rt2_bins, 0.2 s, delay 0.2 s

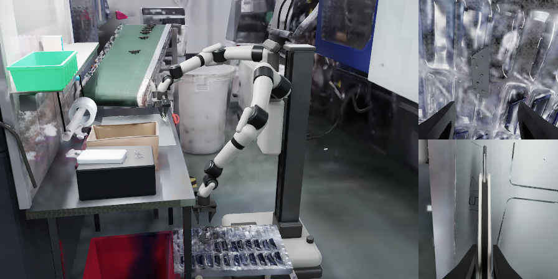R 525 -108 45, -2 0 -100, 98 19 -1, 13. L 355 360 -304, 1 -1 -100, -99 -14 0, 50. Camera 479 1862 628, -9 -93 -34, -100 10 0

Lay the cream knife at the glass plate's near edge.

0 128 121 119 128 128 127 255 128 128 128 128 128 128 112
